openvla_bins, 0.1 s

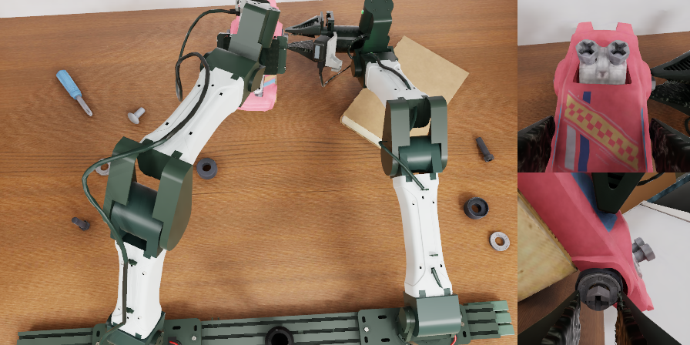R 68 -291 937, -100 -4 5, 0 -79 -62, 33. L -9 -253 874, 6 -44 90, 100 7 -3, 84. Camera 886, -1 -33 -94

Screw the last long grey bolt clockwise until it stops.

128 128 128 129 128 128 92 128 128 128 128 128 128 202
